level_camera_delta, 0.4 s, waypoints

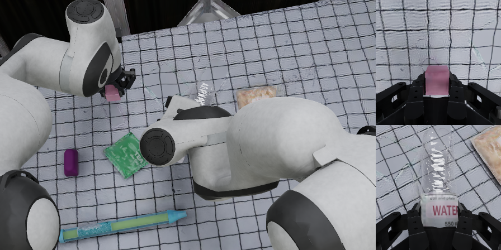R 3 1063 434, 18 87 46, 93 0 -36, 46. L -189 1030 524, 0 100 -1, 99 0 12, 30. Camera 1109, 0 92 39, 100 0 0

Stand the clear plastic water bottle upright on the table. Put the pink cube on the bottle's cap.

R520440490488502507460 L540470470500516500470
